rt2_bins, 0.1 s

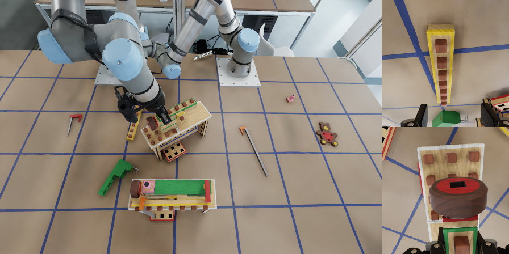R 509 -38 253, -14 22 -97, -86 -50 1, 32. L 326 -200 86, 70 -9 -71, 11 99 -1, 66. Camera 869 24 809, -50 5 -87, 2 100 4

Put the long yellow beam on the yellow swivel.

0 128 128 128 128 128 128 254 129 127 127 128 128 128 65
